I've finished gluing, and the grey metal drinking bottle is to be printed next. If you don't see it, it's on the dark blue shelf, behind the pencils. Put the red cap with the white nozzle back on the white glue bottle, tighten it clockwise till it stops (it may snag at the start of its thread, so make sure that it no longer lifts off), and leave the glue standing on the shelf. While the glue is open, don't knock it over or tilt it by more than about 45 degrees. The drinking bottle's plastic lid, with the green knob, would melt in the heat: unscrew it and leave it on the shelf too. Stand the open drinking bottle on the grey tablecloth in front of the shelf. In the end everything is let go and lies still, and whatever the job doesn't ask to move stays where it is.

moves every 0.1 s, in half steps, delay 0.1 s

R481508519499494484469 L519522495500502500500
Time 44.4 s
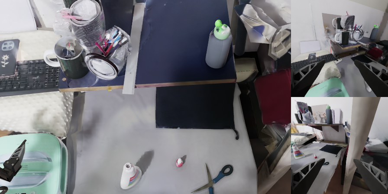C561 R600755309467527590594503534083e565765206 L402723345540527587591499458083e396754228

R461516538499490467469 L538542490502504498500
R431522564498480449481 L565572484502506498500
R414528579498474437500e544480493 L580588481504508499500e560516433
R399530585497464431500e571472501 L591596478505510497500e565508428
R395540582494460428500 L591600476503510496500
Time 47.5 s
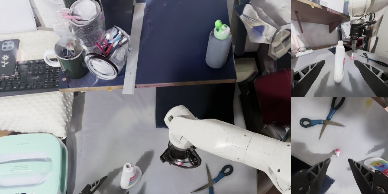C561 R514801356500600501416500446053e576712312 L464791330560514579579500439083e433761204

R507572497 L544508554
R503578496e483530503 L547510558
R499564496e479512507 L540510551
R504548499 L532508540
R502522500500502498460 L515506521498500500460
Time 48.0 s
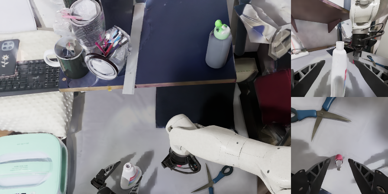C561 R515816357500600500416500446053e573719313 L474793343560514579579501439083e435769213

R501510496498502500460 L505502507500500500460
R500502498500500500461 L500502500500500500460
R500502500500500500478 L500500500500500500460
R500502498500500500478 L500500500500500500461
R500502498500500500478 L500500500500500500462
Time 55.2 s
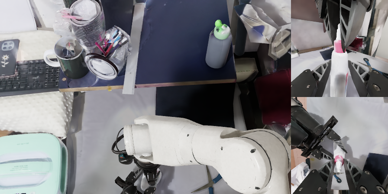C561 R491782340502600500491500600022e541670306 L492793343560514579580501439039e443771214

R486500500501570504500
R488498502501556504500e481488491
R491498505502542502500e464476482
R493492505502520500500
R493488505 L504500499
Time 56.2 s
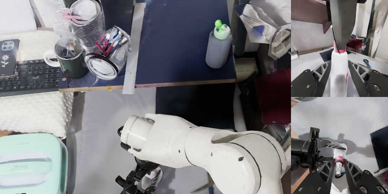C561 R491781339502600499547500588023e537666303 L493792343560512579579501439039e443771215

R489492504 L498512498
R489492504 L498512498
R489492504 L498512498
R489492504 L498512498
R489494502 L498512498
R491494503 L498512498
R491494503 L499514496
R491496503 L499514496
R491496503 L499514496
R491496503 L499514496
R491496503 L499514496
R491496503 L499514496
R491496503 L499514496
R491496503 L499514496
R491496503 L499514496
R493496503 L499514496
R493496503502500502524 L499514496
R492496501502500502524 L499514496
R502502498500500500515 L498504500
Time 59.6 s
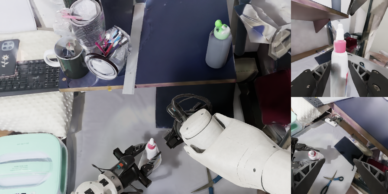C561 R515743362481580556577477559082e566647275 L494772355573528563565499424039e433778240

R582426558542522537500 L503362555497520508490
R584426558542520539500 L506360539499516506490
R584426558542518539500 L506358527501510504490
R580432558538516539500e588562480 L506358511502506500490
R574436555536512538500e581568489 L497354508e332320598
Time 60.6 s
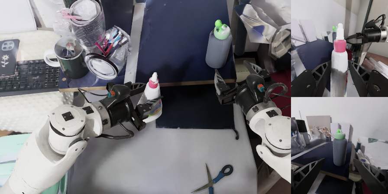C561 R546713386471521593595500530082e600665265 L496709370577533555558499419039e400738296

L529458620516452490490
L539508620510452491490
L539504622514452490490
L534510611512456490490e582496542
L530512600510460491490e581492536
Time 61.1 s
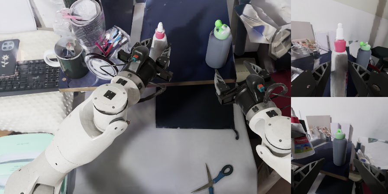C561 R546713386471521593595500530082e600665265 L502702402547520586588501452039e418733312

L517512568509474495490
L515520535505488497490
L504518515502494498490
L508518503
L504506501
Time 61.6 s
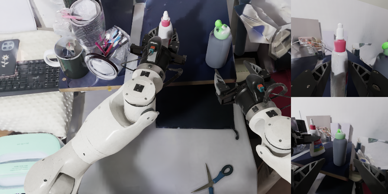C561 R546713386471521593595500530082e600665265 L505707415531515594595500468039e428733316

L504500499
L504500499
L504500499
L504500499
L504500499
L504500499
L504500499
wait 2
R495502519
R490506539
R484512558
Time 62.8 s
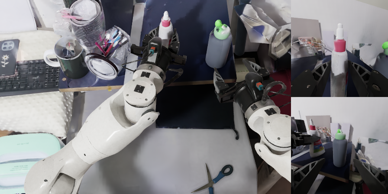C561 R545713389471521593595500530082e599665268 L506707415531514594595500468039e428734316

R482516570
R481516568
R482514560e483522556
R486512546e489522543
R492510539
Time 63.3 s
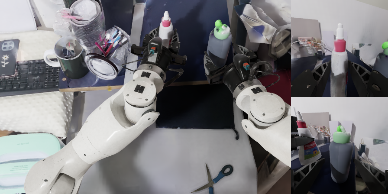C561 R541716404470521593595500530082e593666282 L506707415532514594595500468039e428734316

R494506521500500500460
R497502506500500500460
R500500500500500500460
R500500500500500500460
R500500500500500500460
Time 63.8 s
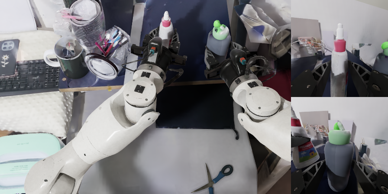C561 R540717408471521593595500530061e591668285 L506707415532514594595500468039e428734316

R500500500500500500460
L500502500
hold
L500502500500500500526
L500502500500500500526
L498502500500498500523
L496498501500498498506
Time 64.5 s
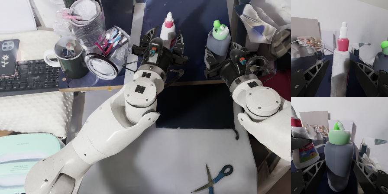C561 R540717408471521593595500530061e591668285 L506708415532515594595500468060e429734316

hold
hold
hold
R500484486
R499466471
R497468431 L490498472
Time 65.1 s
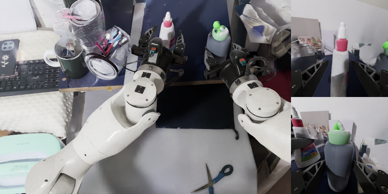C561 R539716406471521593595500530061e593668283 L506708415531514594595500468063e428734315

R497482396 L480496446
R492494373e568524408 L477498417499502504500
R491492371e575546403 L475500403499504508500
R477524381499494504490 L483524396492510535500
R469554396500490502490 L487546394484514560500
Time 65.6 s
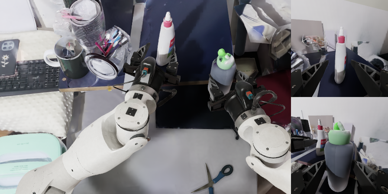C561 R538714379471521593595500530061e604671266 L500709398531519593594506467063e420736311

R469594430496490499490 L492556399482522570500
R464614460496490499490 L495560406480528572500e424360504
R464632472494488499490e498538573 L489564417480532574500e420298493
R460636471492488499490e495552580 L486560425482534572500
R458630471494490501490 L487566429478540569500
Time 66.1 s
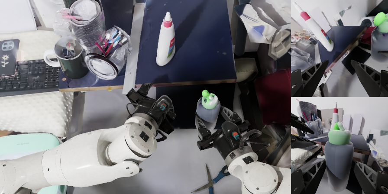C561 R529738365462521590592499539061e607679271 L499727372529556578565549441063e408710309

R453628468496488499490 L488566435477544567500e525294447
R449628465496488499490 L487568443475548565500e546338453
R445626465496490499490e465588588 L487572445472554562500e558388469
R437622461498490502490e465608575 L488584447468560560500e568412479
R437618461498490502490 L491590446464568561500e587420486
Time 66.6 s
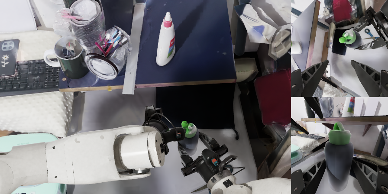C561 R517768357453522586588499548061e599695293 L499744357522582553507553415063e414673302

R434616459498490502490 L488596451460576558500e597440500
R435612461500490502490e460622532 L487596457456578556500e599468516
R445602467500490502490e474616510 L488588472460574544500e586502532
R461592475 L500574486465562529500
R476564486500498500490 L503554492473542516500
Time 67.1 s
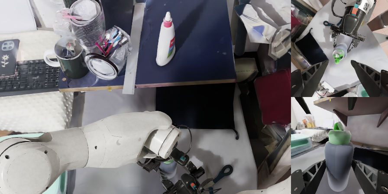C561 R501795348445521581583500556061e589721304 L500766345505599512437513423063e433664305

R489546492e493546491 L504536499482528509500
R498530500e507536485 L499516504491512505500
R500526500 L497506504
R500514500 L497500504
R500508500
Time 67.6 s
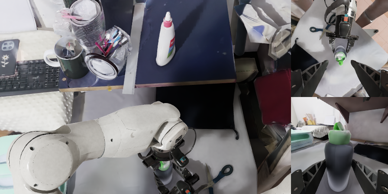C561 R499803347445520581583500556061e586731303 L501772344501600500424500435063e440669309

R502508498
R503508496
R503508496
R503508496
R503506496
R503506496
R503508496
R503508496
R503506496
R503506496
R503506496
R503506496 L498522502
R503506496 L493542503
R503506496 L491552503
R503506496 L494554501
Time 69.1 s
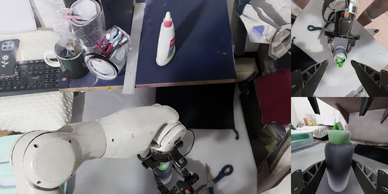C561 R498803347445520581582500557061e586731303 L500777345500600500424500435063e441671311

R503506496 L496546501
R503506496 L498538502
R503506496 L502520502502500500460e496520510
R503506496 L500506502502500500460e493512507
R503506496 L502498500500500498460
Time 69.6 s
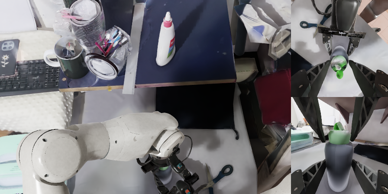C561 R498803347444520581582500557061e586731303 L499787345500600500424500435046e442677314

R504506499 L502498498500500500461
R504506499 L502498500500500500461
R504506499 L502498500500500500461
R504506499 L502498500500480500490
R504506499 L500498500500458500490
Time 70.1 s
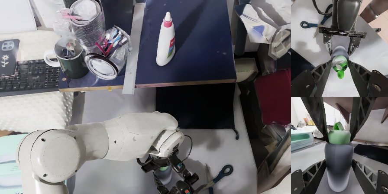C561 R498803347444520581582500557061e586731303 L499787345500600500426500433040e441678315

R504506499 L502496500500440500490
R504506499 L502496500500430500490
R506506499 L504496501500428498490e472534512
R506506501 L504496501500428498490e469540513
R506506501 L504496501500428498490
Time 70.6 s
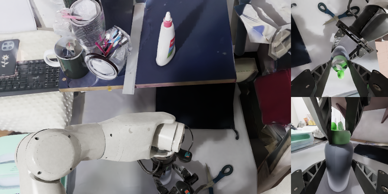C561 R498803347444520580582501557061e586731303 L499787345499600500476500403040e438682316

R506506501 L504496503500430498490
R506506501 L504494503500430498490
R504506501 L502492502502426500490e534458489
R504506501 L502492502502420502490e543450485
R504506501 L502492502502414502490e552444478
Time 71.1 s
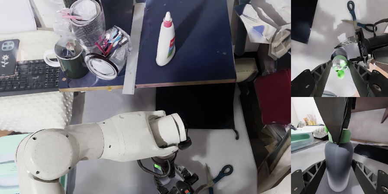C561 R498803347444520581582501557061e586731303 L499787344500600499535499406040e438682316

R504506501 L501480504502416502490e553438472
R504506501 L501470504502420500490e548438467
R504506501 L501458504502452500490e529448470
R504506501 L501452504502486500490
R504506499 L497472504
